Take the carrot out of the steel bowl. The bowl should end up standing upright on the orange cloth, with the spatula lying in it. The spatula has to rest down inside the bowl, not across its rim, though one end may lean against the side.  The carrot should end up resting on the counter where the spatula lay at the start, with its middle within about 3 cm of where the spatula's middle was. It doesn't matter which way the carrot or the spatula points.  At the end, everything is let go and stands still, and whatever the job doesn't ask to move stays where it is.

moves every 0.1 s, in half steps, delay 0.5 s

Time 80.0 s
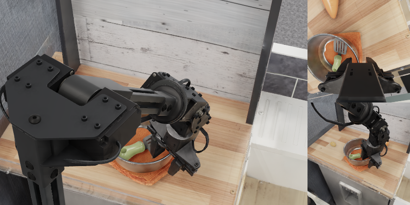C550 R503664359486598514432480570029

R509464498502500498500
R515428495503500497500
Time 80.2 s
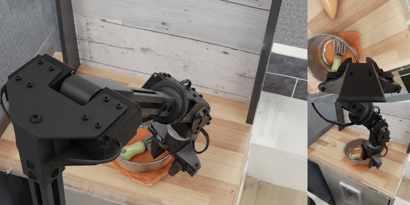C550 R503665359486598514432480571029

R497428514494498489500
R483436541489496477500
R472464543487492483500
R476480536492492488500
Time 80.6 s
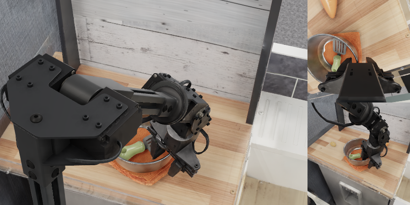C550 R503665358485598514433480571029

R485490521492496490500
R488490518493496492500
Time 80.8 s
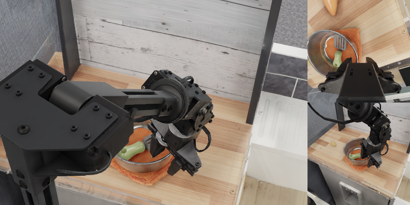C550 R504658357487598513435482574029

R488494518493494494500
R490494516493496492500
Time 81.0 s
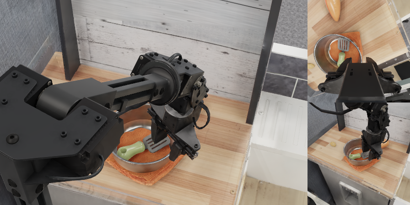C550 R501654362493599508433489573029

R490494516493496492500
R491492514493496494500
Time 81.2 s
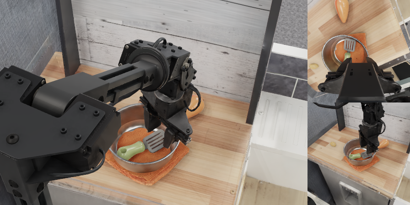C550 R500653363496600506433493574029

R494492511497498495500
R499494506
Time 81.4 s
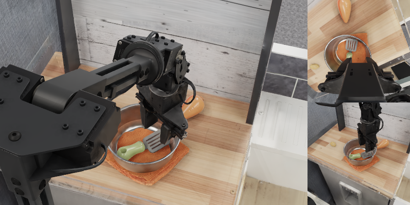C550 R499652365497600504432495573029

R501494504
R499494504
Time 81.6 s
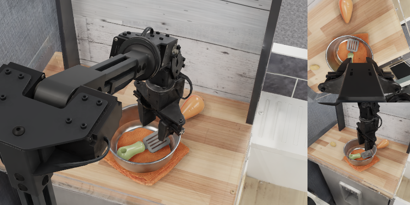C550 R499652365499600503432497573029

R499494504
R499496504
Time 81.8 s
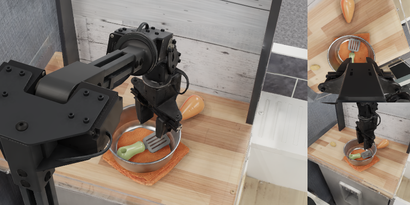C550 R498652366500600501432499573029

R499496504
hold
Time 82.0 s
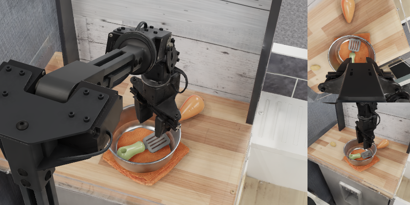C550 R498652366500600501432499573029

hold
hold
hold
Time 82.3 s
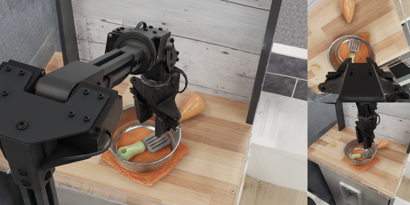C550 R498652367501600500431500573029

hold
hold
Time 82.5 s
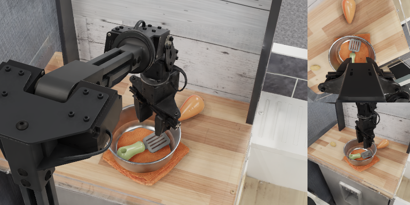C550 R498652367501600501431500573029

hold
hold
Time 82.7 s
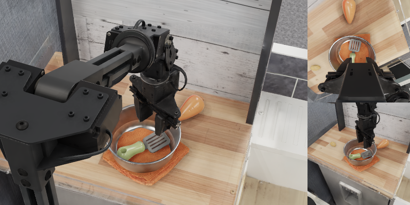C550 R498652367501600501431500573029

hold
hold
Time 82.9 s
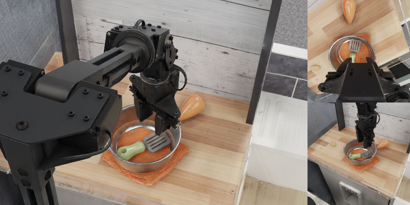C550 R498652367501600500431500573029

hold
hold
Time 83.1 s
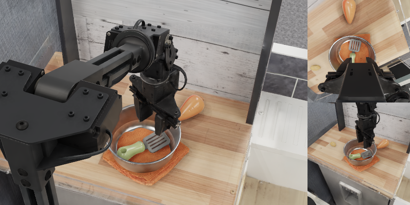C550 R498652367501600500431500573029

hold
hold
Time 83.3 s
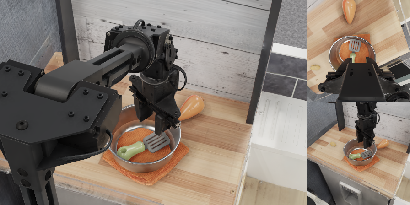C550 R498652367501600500431500573029

done
